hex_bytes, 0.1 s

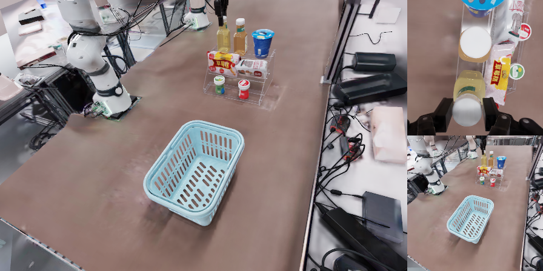R 37 434 1107, 0 100 -1, -33 -1 -94, 39. Camera 743, -9 74 66, 99 12 0

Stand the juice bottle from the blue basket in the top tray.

7FF80580B800800800FFC
